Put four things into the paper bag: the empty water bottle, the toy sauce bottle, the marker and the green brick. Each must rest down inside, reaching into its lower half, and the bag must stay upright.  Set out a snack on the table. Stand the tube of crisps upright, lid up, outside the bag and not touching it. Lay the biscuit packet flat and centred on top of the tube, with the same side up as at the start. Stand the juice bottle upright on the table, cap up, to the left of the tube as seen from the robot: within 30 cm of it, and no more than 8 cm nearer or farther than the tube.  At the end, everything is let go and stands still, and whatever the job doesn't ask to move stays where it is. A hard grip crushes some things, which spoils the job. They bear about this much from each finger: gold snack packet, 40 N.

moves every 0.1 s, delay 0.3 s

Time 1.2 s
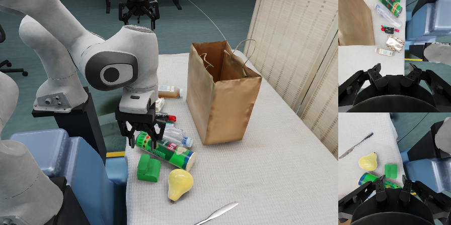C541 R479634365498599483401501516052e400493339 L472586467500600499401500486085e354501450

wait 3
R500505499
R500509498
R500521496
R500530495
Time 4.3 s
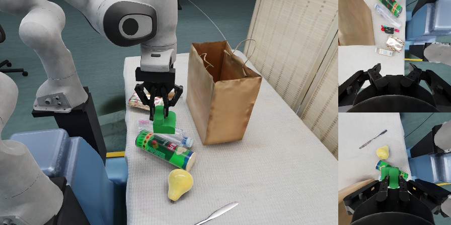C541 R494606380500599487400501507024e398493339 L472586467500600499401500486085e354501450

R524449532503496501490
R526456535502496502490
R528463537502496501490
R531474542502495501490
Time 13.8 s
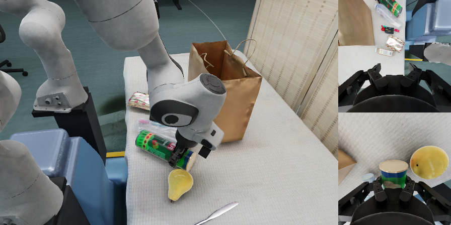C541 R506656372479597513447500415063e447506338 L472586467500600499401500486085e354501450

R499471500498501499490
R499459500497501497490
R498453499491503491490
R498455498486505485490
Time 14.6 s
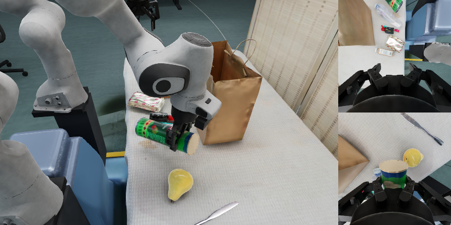C541 R506632372499600496442496419063e424496339 L472586467500600499401500486085e354501450

R497467496479507479490
R496471498479506478490
R492480498479506478490
R489484497479506478490
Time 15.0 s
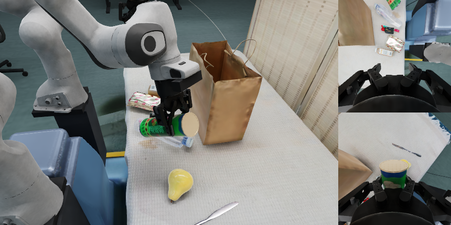C541 R505617371527590465432492427063e409493340 L472586467500600499401500486085e354501450

R486491498480506478490
R484497499480507478490
R483506500481506480490
R483510500482506482490
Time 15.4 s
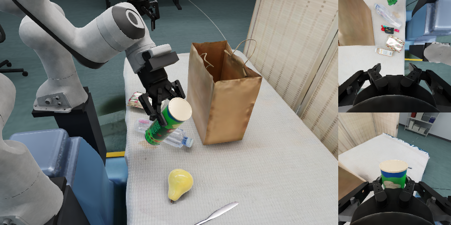C541 R499610370550558435423495436063e411495345 L472586467500600499401500486085e354501450

R486518500487504486490
R489523500490503489490
R495521501496501494490
R499515500498501498490
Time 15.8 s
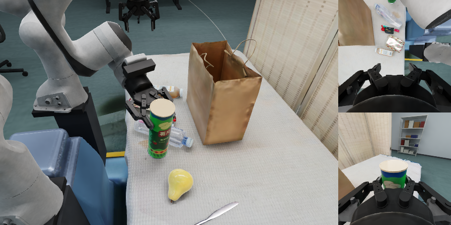C541 R492614369555530422418499442063e427499352 L472586467500600499401500486085e354501450

R502504501
hold
hold
hold
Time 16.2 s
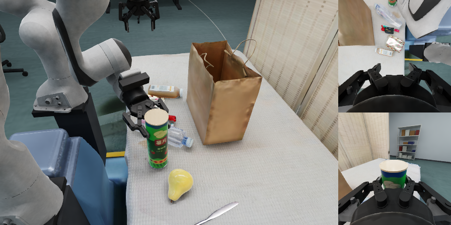C541 R491622369555525420417501444063e439506358 L472586467500600499401500486085e354501450

hold
hold
hold
R500501500
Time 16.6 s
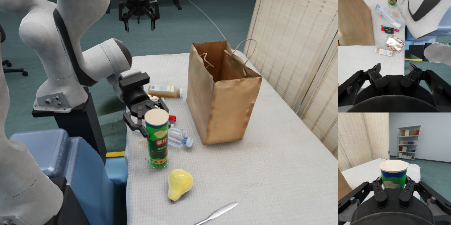C541 R491621369555525420417501444063e440506358 L472586467500600499401500486085e354501450

R500503500
R500506500
R500507500
R500507500
R500507500
R501509500
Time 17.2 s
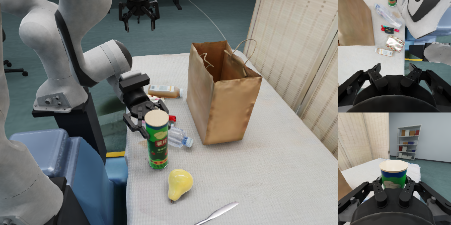C541 R491623369555524420417501444063e441507358 L472586467500600499401500486085e354501450

R500500500500500500490
hold
hold
hold
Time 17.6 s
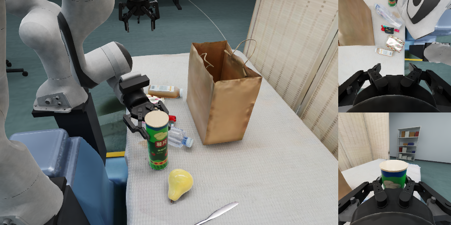C541 R491623369555523420417500444063e442508359 L472586467500600499401500486085e354501450

hold
R499500500500500500522
R499500500499500500522
R499500500499500500522
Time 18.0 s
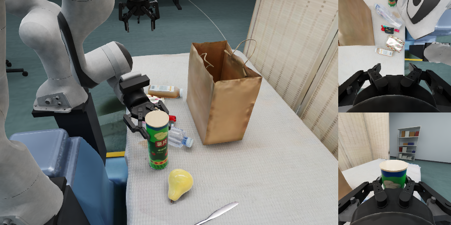C541 R491623370555523420417501444063e442508359 L472586467500600499401500486085e354501450

R500501500500500500514
R497500505500500500505
R493499510
R484496523
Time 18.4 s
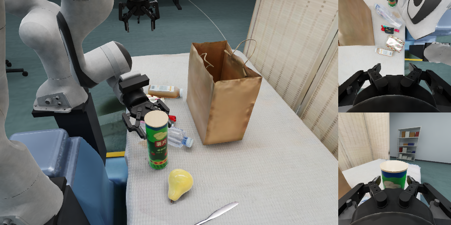C541 R491623370555523420418500443085e441508360 L472586467500600499401500486085e354501450

R478494532
R484489523504501502500
R493485508507501505500
R514479477513501510500
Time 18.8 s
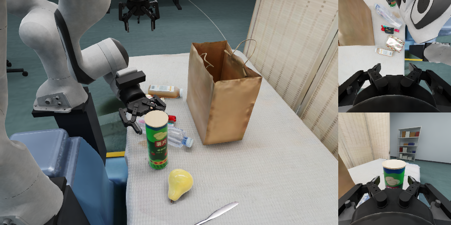C541 R485621378556523420418500443085e438506360 L472586467500600499401500486085e354501450

R513486476510500507500
R518485466512500508500
R508495482508500506500
R522482468514500508500 L501504497500497500469
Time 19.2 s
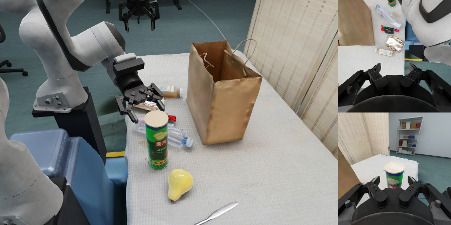C541 R488614373551541424417500444085e422499352 L472586467500600499401500486085e354501450

R525479457517500512500 L501507495499495500469
R534473447522499515500 L504517488498489500473
R533474447521499514500 L506523483497483499482
R533481456521500515500 L508532476496478499491
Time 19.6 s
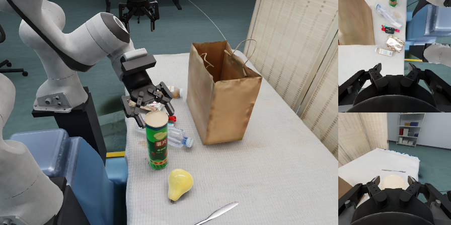C541 R497605359544563436417501444085e400494342 L472588465500600498402499479067e355500450

R538480457521500515500 L508536473496474499500
R543477459521500515500 L509539472496473500500
R545481462520499515500 L510539471496473499500
R549484466520499515500 L510538471495473499500
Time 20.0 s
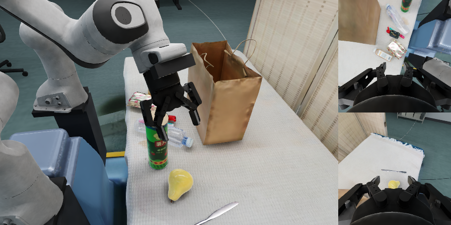C541 R512595338528587460417502445085e393494334 L474601455502600492415498447054e361498449

R550484469520500515500 L509537471495473499500
R544485474518500513500 L509538470495473499500
R538487478515500511500 L510538470496473499500
R524493487509500507500 L509538471496473499500
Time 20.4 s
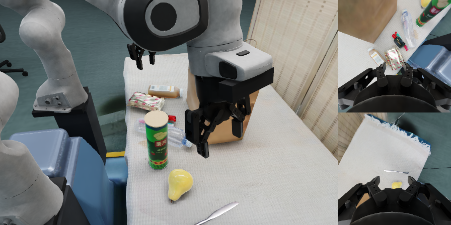C541 R530589324512598484417501445085e406493330 L477615445506599487440494421054e371495448

R516496491505500505500 L510537471495473499500
R505500498502500503500 L509532475496477499500
R501500499 L508528478497481499500
L506516486498488499500
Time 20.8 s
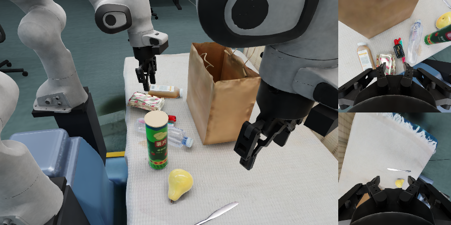C541 R541584317501600499417501445085e422495329 L481631434513598485477488403054e388493448

L503510491498493499500
L501503497499496500500
L501501498
hold
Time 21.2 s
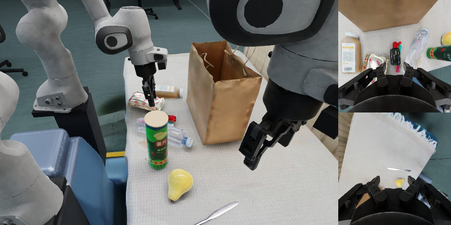C541 R542584317500600500417500445085e424495329 L483640427517597484497485401054e401494447

hold
hold
hold
hold
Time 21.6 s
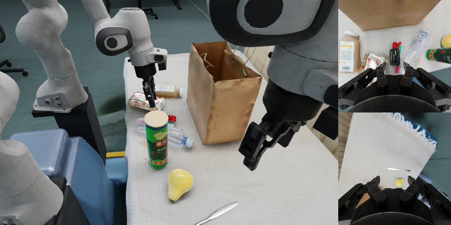C541 R542585317500600500417500445085e424495329 L483640427517597484498484401054e404495447

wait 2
L501505499
L502510499
L505522497500501499500
L506531495500502499500
L506534494
L507530495
L506517498
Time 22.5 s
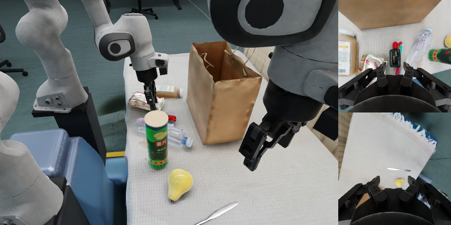C541 R542584317500600500417500445085e425495329 L484648426516597484496484401054e413498447

L503510499
L500504500500501500460
L499502501500501500460
L500501501500500500460
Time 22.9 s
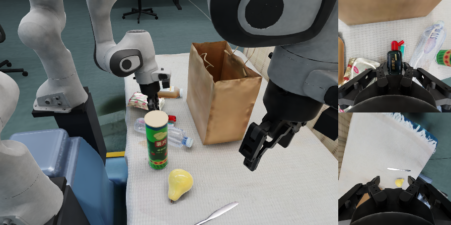C541 R542584317500600500417500445085e425495329 L486657424517597484496484401052e428503449

L500500501500500500460
L500500500501500500460
L500500500501500500460
hold
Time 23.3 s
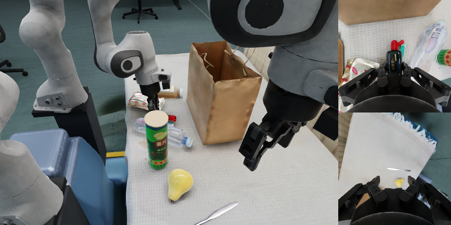C541 R542584317500600500417500445085e425495329 L486657424516597483495484401043e429504449

hold
L499500502
hold
hold
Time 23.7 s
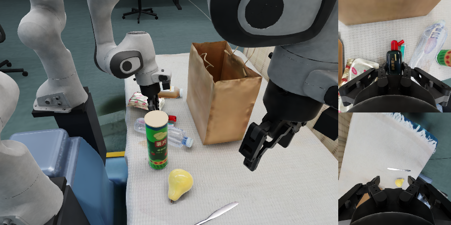C541 R542584317500600500417500445085e425495329 L486657424517597484496485401043e429504448

hold
hold
hold
hold
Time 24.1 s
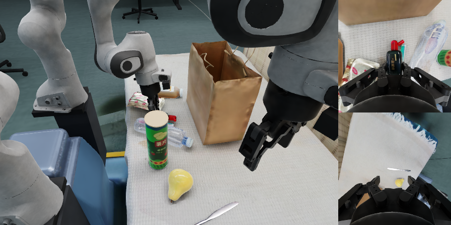C541 R542584317500600500417500445085e425495329 L486657424517597484496485401043e428503448

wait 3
L500494500
L499488501
L500471501500502500490
L500459502500503500490
L505445503501509501490
L510439505503515501490
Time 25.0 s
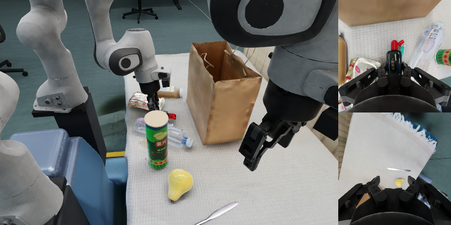C541 R542584317500600500417500445085e425495329 L486652425517597484494485401043e419500448

L517436505505519501490
L520436503505522501490
L521437501504523502490
L522437504504522502490
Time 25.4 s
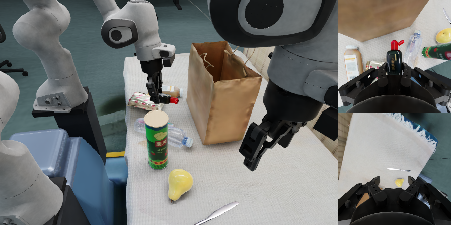C541 R542584317500600500417500445085e425495329 L490627426513598484474488404043e397494450

L522437504504522501490
L522439502505522501490
L528447500505523501490
L534455500505523501490
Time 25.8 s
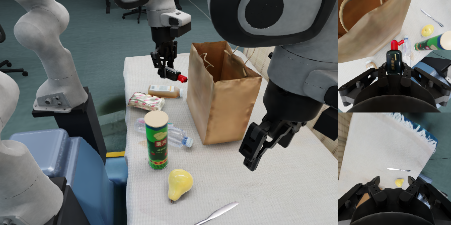C541 R542584317500600500417500445085e425495329 L499600426507599487442494419043e387493451

L544470496504522502490
L549478495504522502490
L557489492505522501490
L562496491505522501490
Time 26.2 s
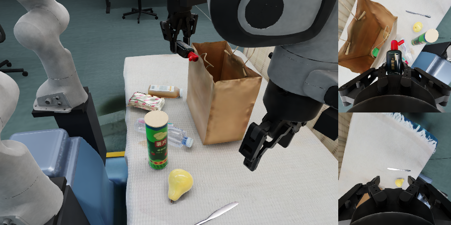C541 R542584317500600500417500445085e425495329 L512581426503600492418498443043e395494451

L557500491504519501490
L550501492503515501490
L531498496503510500490
L519498497502506500490
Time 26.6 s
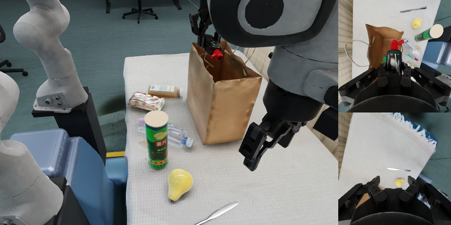C541 R542584317500600500417500445085e425495329 L536579421500600497404499473043e416498450

L508499499
L504500501
L501500501
hold
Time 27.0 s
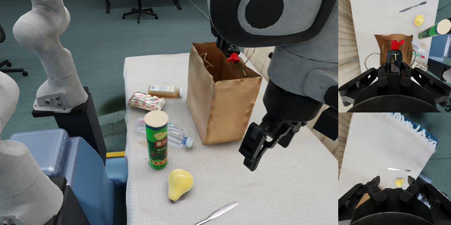C541 R542584317500600500417500445085e425495329 L545579420499600499401499483043e428503449

hold
L501505500
L501511500
L502526500
L503537500
L503548500
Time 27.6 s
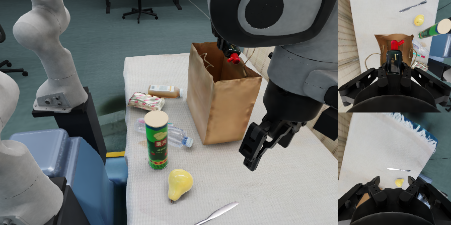C541 R542584317500600500417500445085e425495329 L545581420499600499401499483043e429504449

L503551500
L502552501
L502551501
L502551501
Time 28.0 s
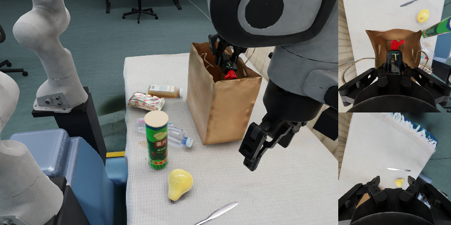C541 R542584317500600500417500445085e425495329 L545600420499600499401499483043e433506448

L502551500
L502552500
L502551500
L502544500
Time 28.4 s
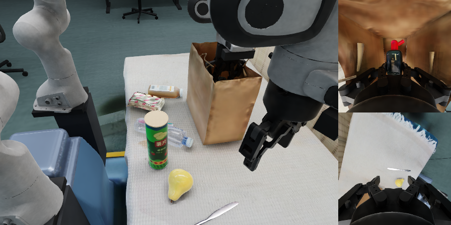C541 R542584317500600500417500445085e425495329 L545624420499600499401499483043e440512448

L502537500
L503522500
L502512501
L502503501501499499514
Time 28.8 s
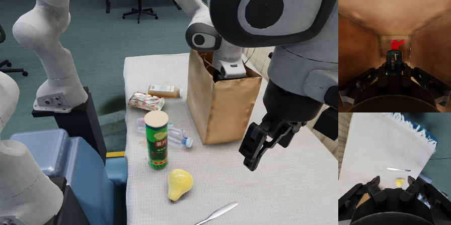C541 R542584317500600500417500445085e425495329 L545641420499600499401499483043e446517447

L502501501501499499512
L502501500501500500512
L501501500501500500506
hold
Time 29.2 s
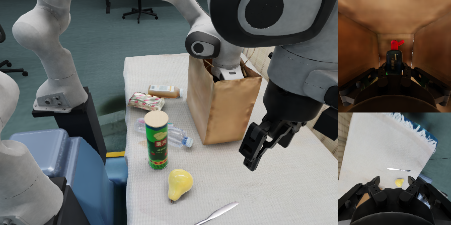C541 R542584317500600500417500445085e425495329 L545644420499600500402499483049e448519447

hold
hold
hold
hold
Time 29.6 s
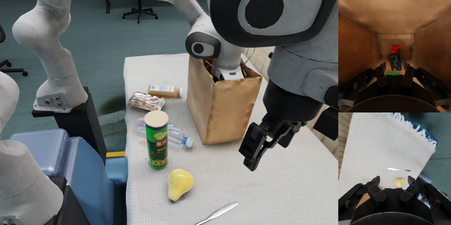C541 R542584317500600500417500445085e425495329 L545644420499600500402499483055e448519446

hold
hold
hold
L500494500
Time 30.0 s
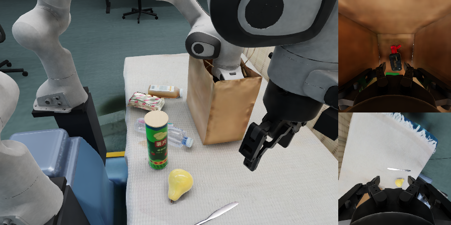C541 R542584317500600500417500445085e425495329 L545644420500600500402500483055e447518446

L501487500
L500470500
L498457500
L497445499
L497442500
L498442500
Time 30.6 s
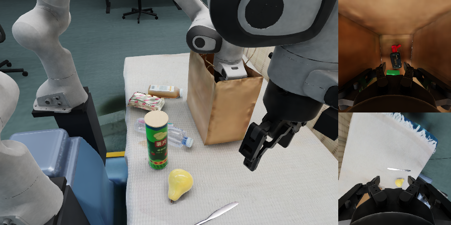C541 R542584317500600500417500445085e425495329 L546634420500600501402500482055e444515447

L498443500
L498443499
L498443499
L492447499499499501500
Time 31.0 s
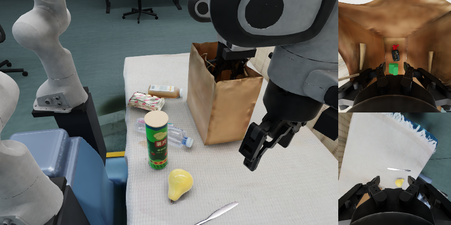C541 R542584317500600500417500445085e425495329 L546609420500600501402501482055e435508448

L486452499498497501500
L469466499498491502500
L457476498498487502500
L441490497498484503500
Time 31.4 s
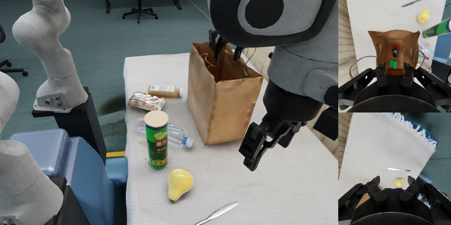C541 R542584317500600500417500445085e425495329 L544586420500600500402500480055e426503448

L433495496497481502500
L435505498497480502500
L441512498497480502500
L453525499496479503500
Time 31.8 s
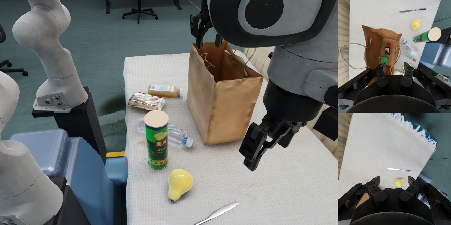C541 R542584317500600500417500445085e425495329 L519579419496600496412495453055e407496450

L461534499496479502500
L472547501497480502471
L479555502498480502471
L487564502497480502474
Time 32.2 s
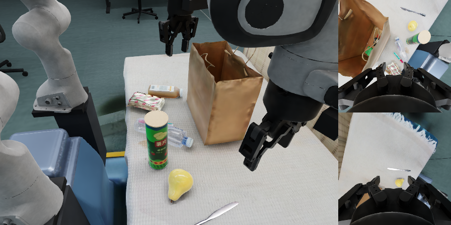C541 R542584317500600500417500445085e425495329 L501588419494599490428489431055e393493451

L489567503497480502483
L490567503497480502492
L491565502497480502500
L492556501497483501500
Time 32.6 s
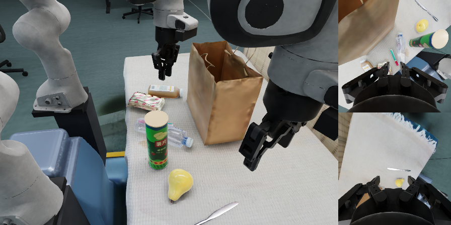C541 R542584317500600500417500445085e425495329 L494613421494599485453484413025e396493451

L493548502498486501500
L496529500499490501500
L498517499499494501500
L499505499
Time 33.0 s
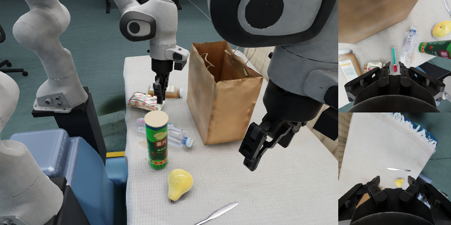C541 R542584317500600500417500445085e425495329 L490639423496598480480480404025e410496450

hold
hold
hold
L498505498
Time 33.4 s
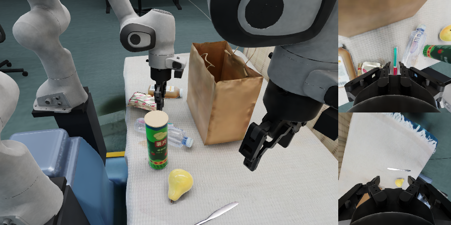C541 R542584317500600500417500445085e425495329 L490642422496598480484479404025e414497449

L498509497
L497522495
L497532494500499499500
L498535492
L500530492
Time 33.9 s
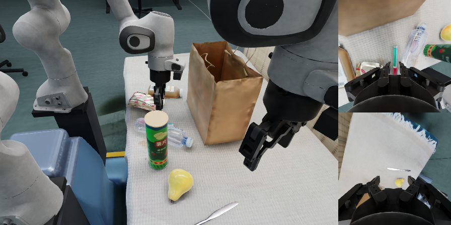C541 R542584317500600500417500445085e425495329 L488648421496598480484479404025e420499448

L502517495
L502509498
L500503499500500500474
L500502499500500500474
